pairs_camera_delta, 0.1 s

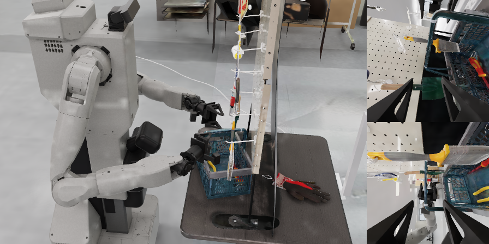R 107 79 1740, 57 -44 70, -2 84 54, 64. L 167 -5 1865, 58 43 -69, -11 88 46, 62. Camera 1299, 0 -83 -56

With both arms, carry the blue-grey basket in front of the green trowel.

R: position x=+2 y=-4 z=+5 rotation rx=+0.9 ry=-1.3 rz=-1.4 grip=+1 | L: position x=+6 y=-1 z=-5 rotation rx=+1.8 ry=+2.1 rz=-0.8 grip=+2
